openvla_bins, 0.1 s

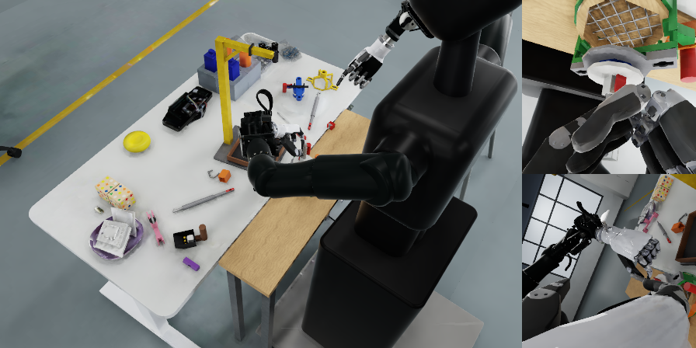R 252 -293 1340, -78 53 -33, -21 28 94, 76, tips -14 98 193, -13 194 199, -26 128 150, -48 134 143, -69 139 137. L 129 -65 1347, 73 62 28, 27 -65 71, 19, tips 57 136 191, 60 177 200, 60 135 146, 80 139 136, 101 145 128. Camera 1143, 0 -62 -78

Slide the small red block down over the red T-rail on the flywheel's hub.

128 129 132 138 124 123 181 128 128 128 128 127 128 128 128 128 128 128 128 128 128 128 128 128 128 128 128 128 62 128 128 128 128 128 128 128 128 128 128 128 128 128 128 128
